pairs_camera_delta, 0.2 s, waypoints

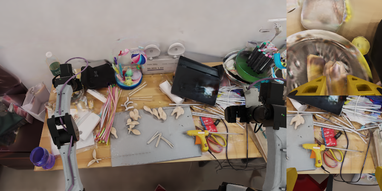R 386 70 829, -2 5 100, 100 -6 3, 94. L -393 -49 1209, -14 3 99, 95 -29 15, 23. Camera 1061, 0 -50 -87

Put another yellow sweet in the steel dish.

R: position x=+0 y=+0 z=+0 | L: position x=+0 y=-1 z=-1 rotation rx=+0.3 ry=-0.1 rz=+0.1 grip=-5
